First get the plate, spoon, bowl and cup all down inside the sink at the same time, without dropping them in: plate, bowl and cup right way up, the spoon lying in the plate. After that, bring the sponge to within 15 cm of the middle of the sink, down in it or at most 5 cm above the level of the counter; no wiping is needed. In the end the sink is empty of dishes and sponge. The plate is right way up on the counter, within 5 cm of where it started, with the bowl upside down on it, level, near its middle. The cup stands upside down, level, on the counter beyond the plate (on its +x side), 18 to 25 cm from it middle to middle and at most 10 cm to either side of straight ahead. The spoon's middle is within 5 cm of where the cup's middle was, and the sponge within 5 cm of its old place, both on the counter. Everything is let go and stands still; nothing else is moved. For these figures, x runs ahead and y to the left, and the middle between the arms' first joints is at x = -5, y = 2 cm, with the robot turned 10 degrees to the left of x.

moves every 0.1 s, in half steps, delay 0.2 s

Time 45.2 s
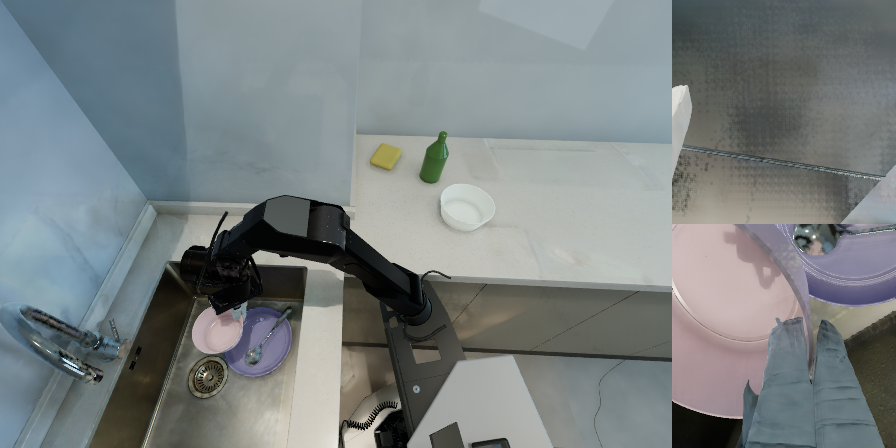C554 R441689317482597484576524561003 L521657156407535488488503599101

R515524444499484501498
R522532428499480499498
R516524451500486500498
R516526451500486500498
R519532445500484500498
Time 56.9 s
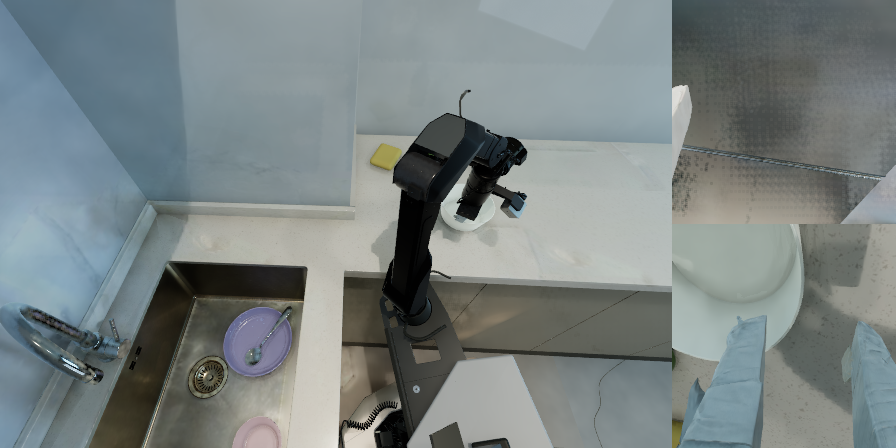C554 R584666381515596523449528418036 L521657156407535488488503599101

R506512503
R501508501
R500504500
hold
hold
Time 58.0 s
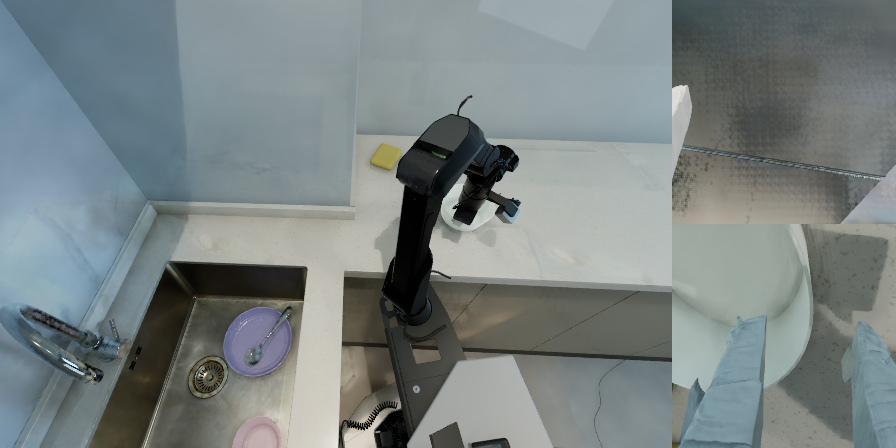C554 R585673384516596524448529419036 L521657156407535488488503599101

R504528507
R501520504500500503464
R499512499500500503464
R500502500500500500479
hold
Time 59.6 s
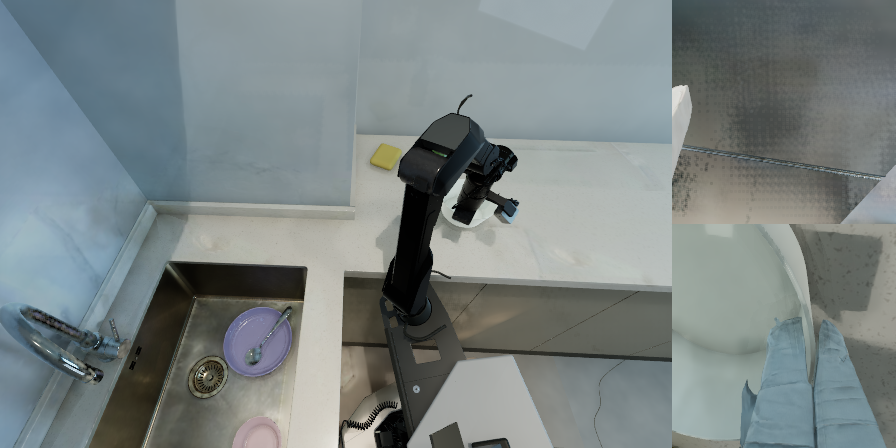C554 R585674384514597522448526419004 L521657156407535488488503599101

R503494503
R504494504
R506494503
R506494503
R504494504
R504494504
R504494504
R504494504
R503494503
R504496501
R503496500
R503496500
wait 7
R485486495499496501497
R472472491497492500497
R452470485497486497497
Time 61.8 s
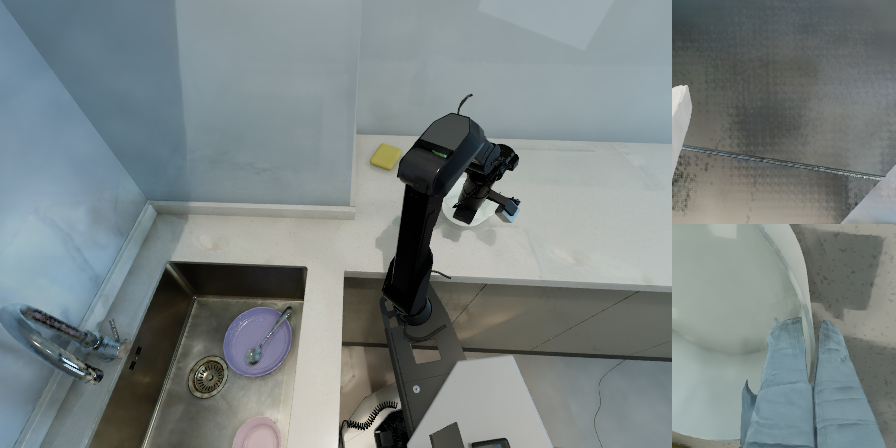C554 R585673384514596522448527419004 L521657156407535488488503599101

R438478479499482496497
R431484475499480496497
R427490473497480497497
R425492475497478497497
R424494473497478497497
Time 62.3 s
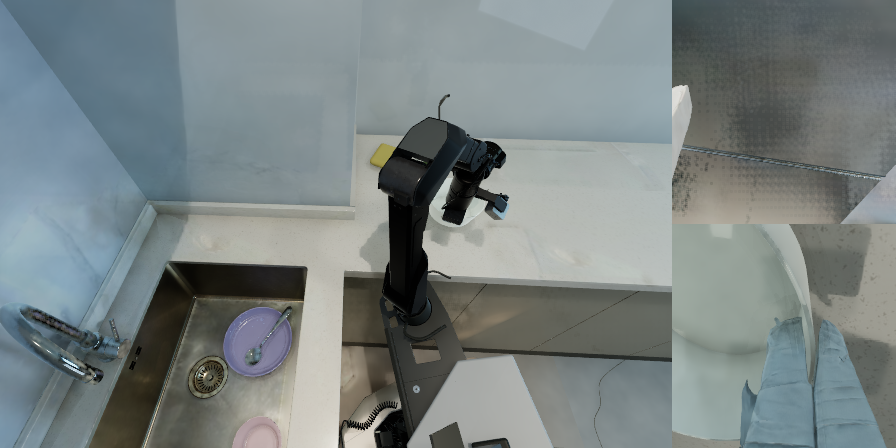C554 R573669379513597521459524412004 L521657156407535488488503599101

R447494482500484497497
R448496481500484497497
R438498476500480497497
R424498470499476499497
R445498478499484499497
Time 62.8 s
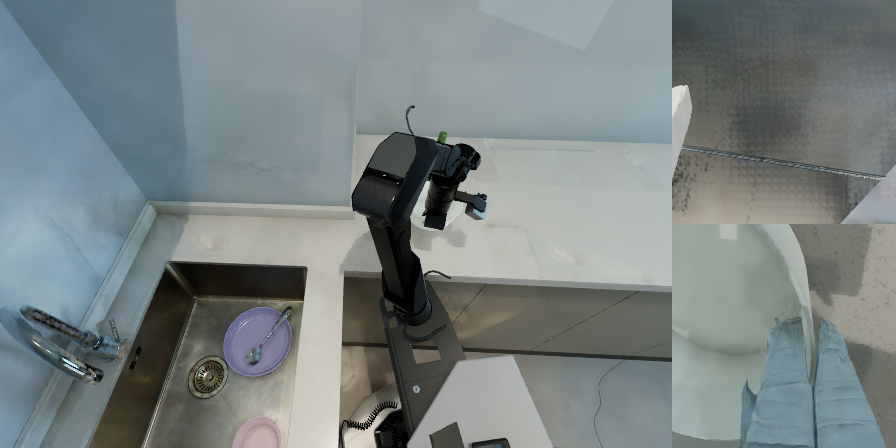C554 R559667374512597521474523406004 L521657156407535488488503599101

R447498479500484497497
R438500476500480497497
R426502469497474497497
R447500476499482499497
R448500478501480499497
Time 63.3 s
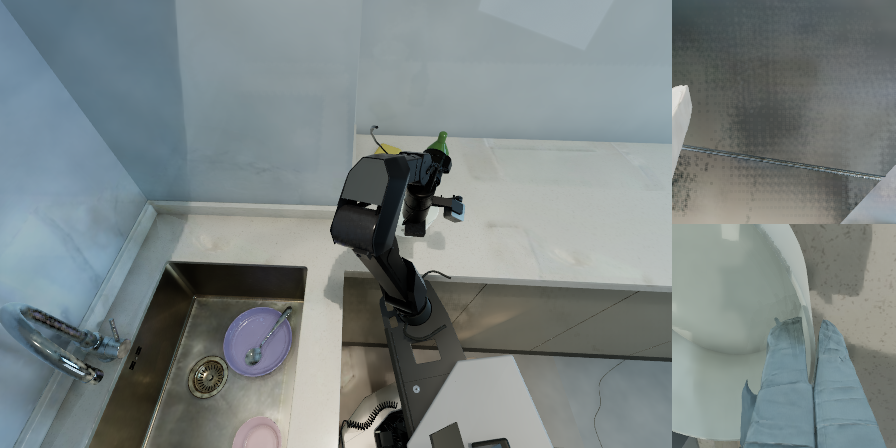C554 R546667369510597521487522403004 L521657156407535488488503599101

R438502473499478499497
R426504466499472499497
R449502476499480499497
R449500476500478500497
R441502471499474501497
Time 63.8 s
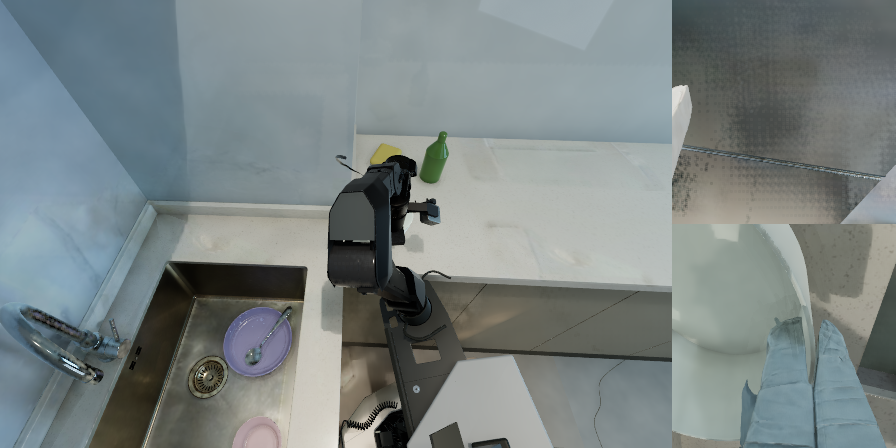C554 R530668362507598520506520402004 L521657156407535488488503599101

R433502465499470501497
R433500462499468501497
R431498461497464503497
R441498465497468503497
R441500462496468501497
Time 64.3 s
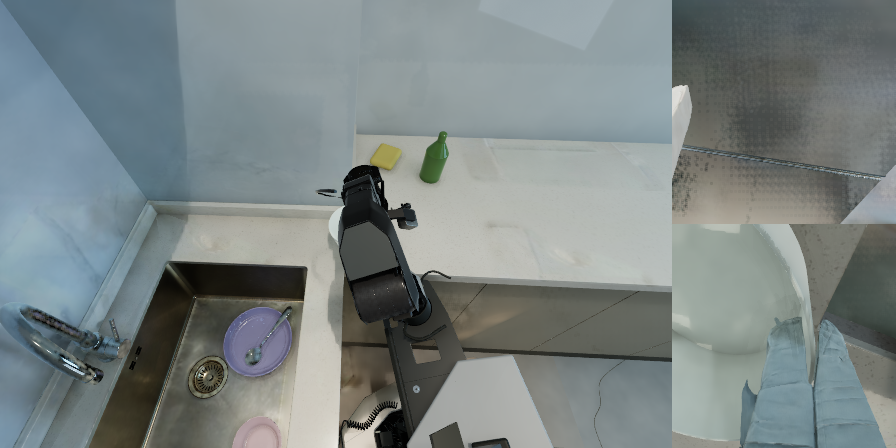C554 R516668354502598519525518405004 L521657156407535488488503599101

R439500456496466501497
R445500464497468503497
R447500462497468503497
R441502459496468504497
R441502459494468506497
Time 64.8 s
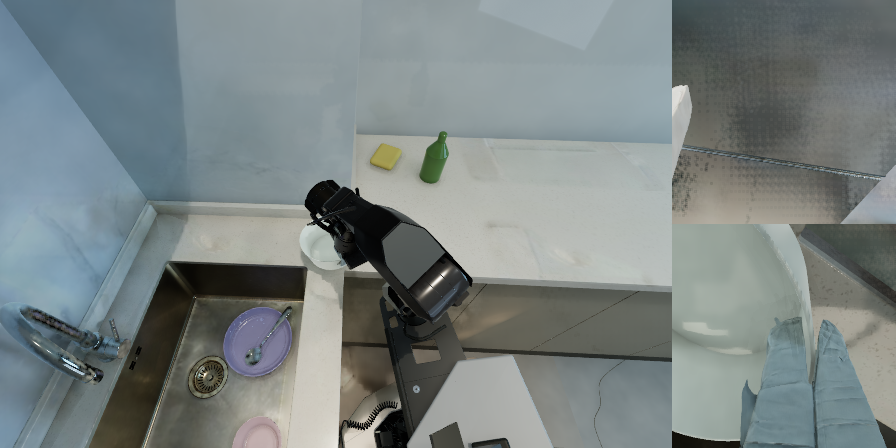C554 R502668346496599516547516413004 L521657156407535488488503599101

R446506458496470504497
R443508455496472501497
R437510449494470503497
R460510467496480501497
R464514465497482500497
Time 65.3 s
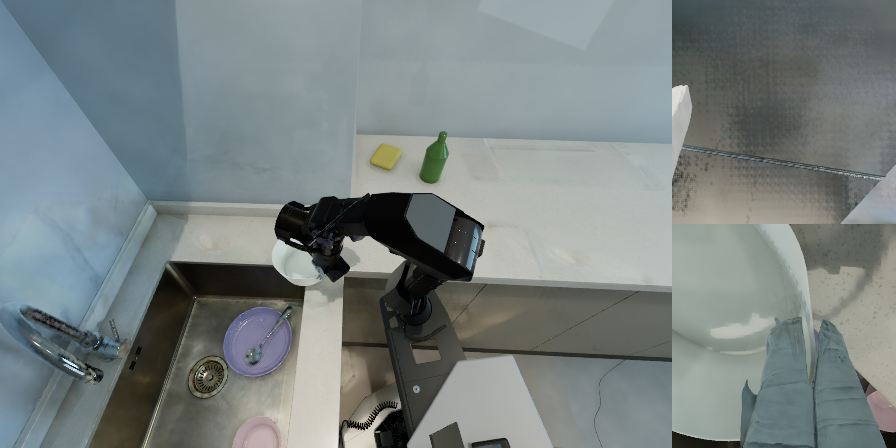C554 R489668336488599512565517426004 L521657156407535488488503599101

R455518460499480499497
R440520447496472501497
R461518463497482500497
R464522463499484499497
R458526457501482499497
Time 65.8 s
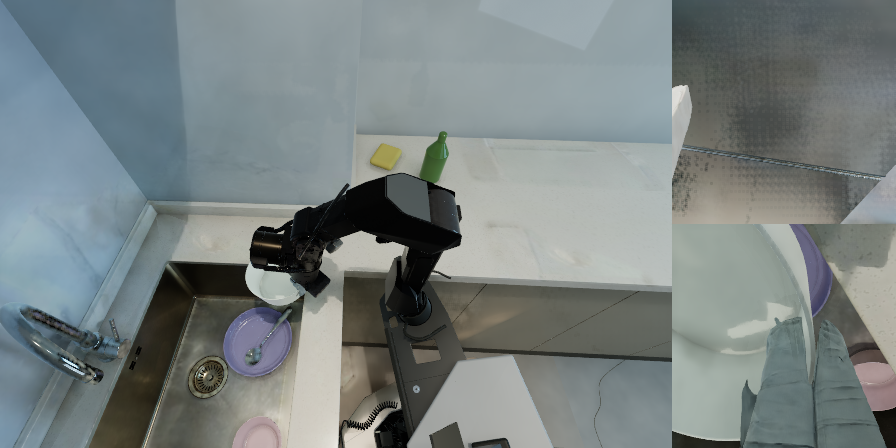C554 R477671327484598508577517438004 L521657156407535488488503599101

R447530445500476500497
R467526460500482497497
R468530461500484497497
R461532454501482499497
R451538444503480500497
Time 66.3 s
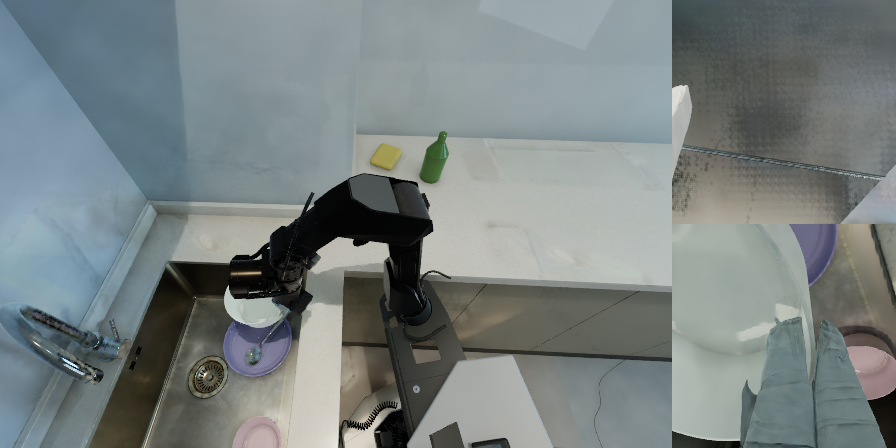C554 R468675318482598506585519450004 L521657156407535488488503599101

R470532460503486497497
R471534461501486496497
R465536456503484497497
R456542445503480500497
R472536460501486499497
